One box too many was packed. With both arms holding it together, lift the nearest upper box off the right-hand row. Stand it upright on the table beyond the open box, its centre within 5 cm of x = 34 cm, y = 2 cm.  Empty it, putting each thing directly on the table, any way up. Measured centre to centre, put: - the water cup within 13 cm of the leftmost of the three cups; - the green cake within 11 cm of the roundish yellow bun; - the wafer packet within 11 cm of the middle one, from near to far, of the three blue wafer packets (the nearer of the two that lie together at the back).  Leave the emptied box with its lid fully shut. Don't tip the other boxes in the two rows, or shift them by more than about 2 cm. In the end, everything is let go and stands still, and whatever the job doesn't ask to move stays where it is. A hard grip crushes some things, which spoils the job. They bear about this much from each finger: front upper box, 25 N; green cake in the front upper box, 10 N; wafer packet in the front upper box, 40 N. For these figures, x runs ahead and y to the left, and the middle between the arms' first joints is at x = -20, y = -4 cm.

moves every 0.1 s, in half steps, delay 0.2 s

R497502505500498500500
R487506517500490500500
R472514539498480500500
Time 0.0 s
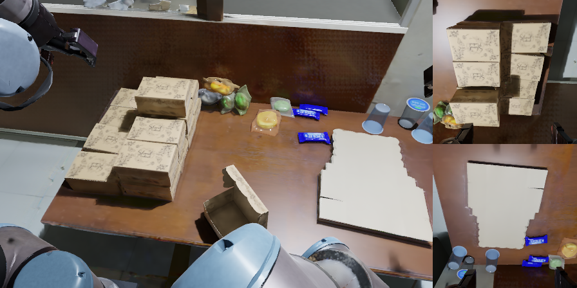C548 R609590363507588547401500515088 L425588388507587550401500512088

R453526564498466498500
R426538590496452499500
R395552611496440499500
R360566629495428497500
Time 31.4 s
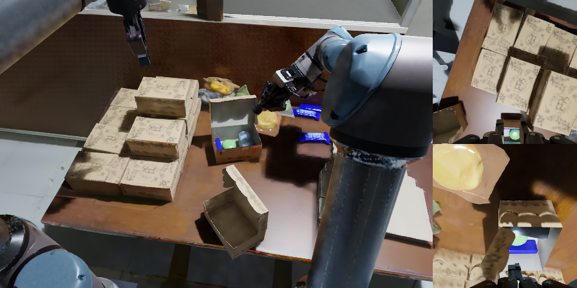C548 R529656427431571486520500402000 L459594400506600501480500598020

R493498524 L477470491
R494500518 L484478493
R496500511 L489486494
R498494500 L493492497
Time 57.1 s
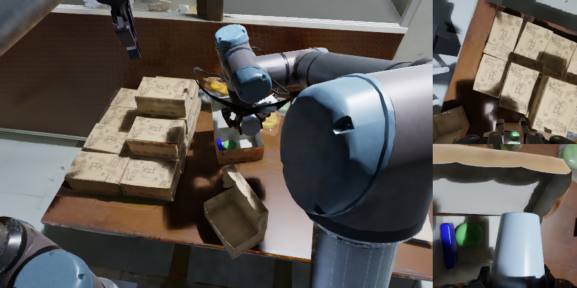C548 R526660412522598503596478516060 L455589398506600501480500598020

R567400524
R547428518
R531452512
R516470507
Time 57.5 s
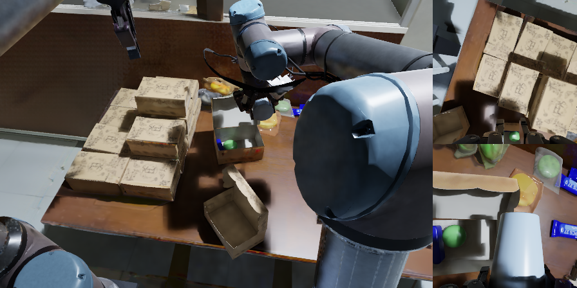C548 R534647415522598503596478516060 L455589398506600501480500598020

R509482504
R504488501
R502490502
R500492500
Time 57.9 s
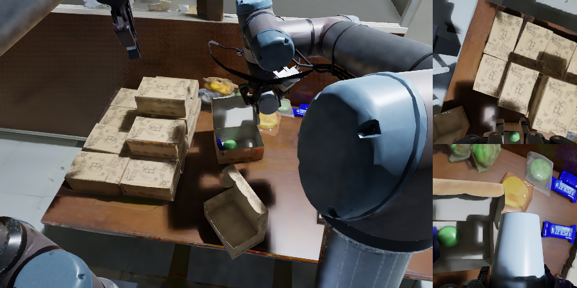C548 R537643416522598503596478516060 L455589398506600501480500598020

R500494500
hold
hold
hold
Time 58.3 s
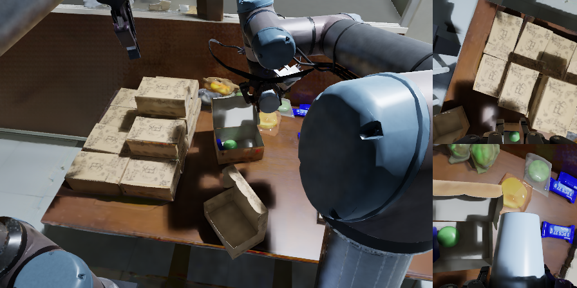C548 R537642416522598503596478516060 L455589398506600501480500598020

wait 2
R527518523500502500490
R605558575500510500490
R719614638500520500490
R706608627500518500490
R667586597500514500490
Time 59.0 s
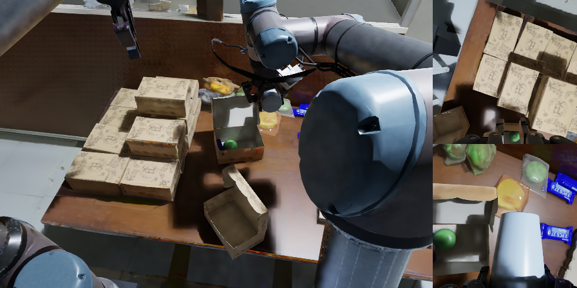C548 R541644419522598503596478514060 L455589398506600501480500598020

R740620605500520500490
R689594577500516500490
R784638589500522500490
R727612565500518500490
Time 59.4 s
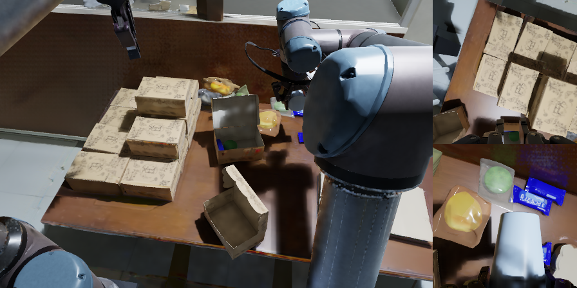C548 R566657433522597502597478507060 L455589398506600501480500598020

R772632555500520500490
R704602535500516500490
R687592522500514500490
R625564511500510500490
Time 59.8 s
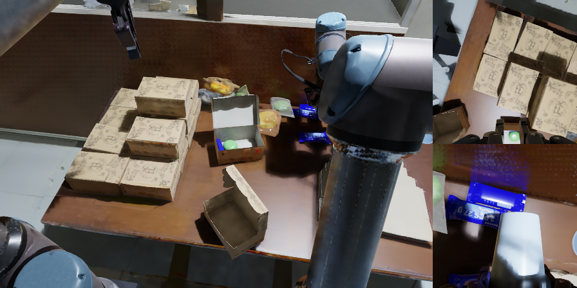C548 R596671442522597500597478499060 L455589398506600501480500598020

R581542507
R544524503
R523514501
R511508502
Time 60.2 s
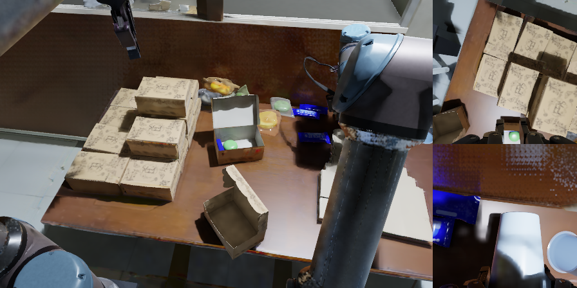C548 R613679444523597499597477494060 L455589398506600501480500598020

R504506501
R502504502
hold
hold
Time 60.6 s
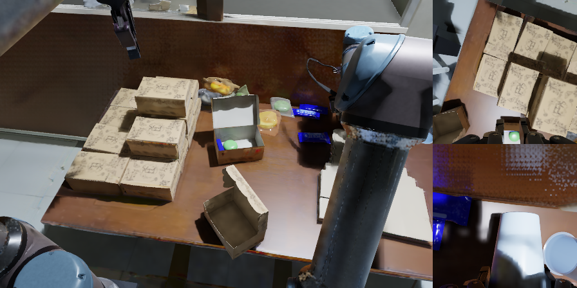C548 R615680445523597499597477494060 L455589398506600501480500598020

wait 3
R498518500
R498552500
R498568498
R497562497
R497546497
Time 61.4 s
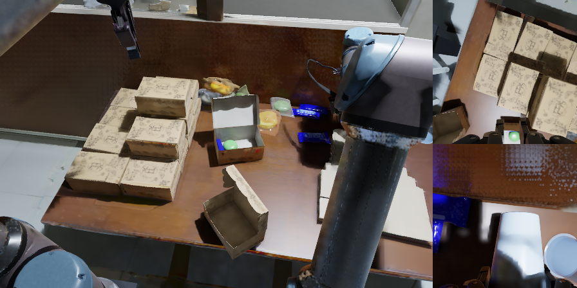C548 R616682445522597499597478493060 L455589398506600501480500598020

R497528497
R498516498
R498508498
R498504498
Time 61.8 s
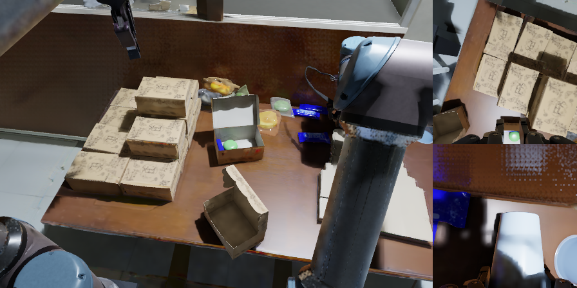C548 R616688445522597499597478494060 L455589398506600501480500598020

hold
hold
hold
R500502498500500500514
R500502498500500500513
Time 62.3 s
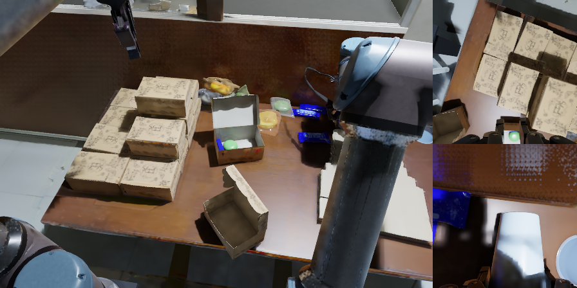C548 R615689445523597499597477494060 L455589398506600501480500598020

R500502498500500500513
R500502498500500500513
R500502498498500500513
hold
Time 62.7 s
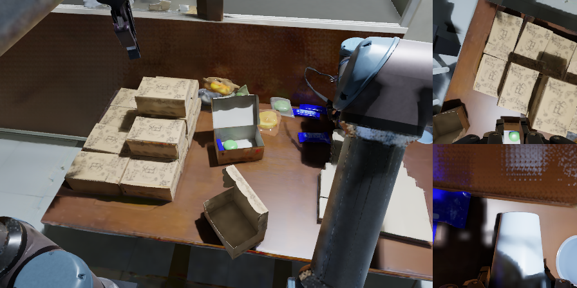C548 R615689445523597499597477493066 L455589398506600501480500598020

hold
hold
hold
hold
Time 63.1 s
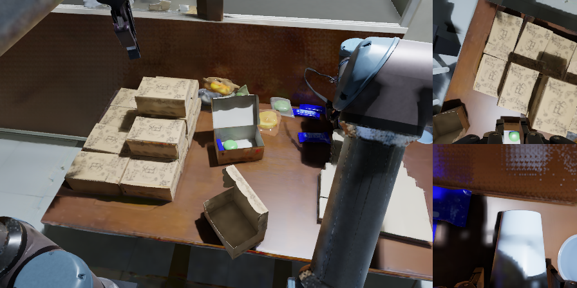C548 R615690445522597498597478494073 L455589398506600501480500598020

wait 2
R496478499
R490458500
R475420497
R462386496
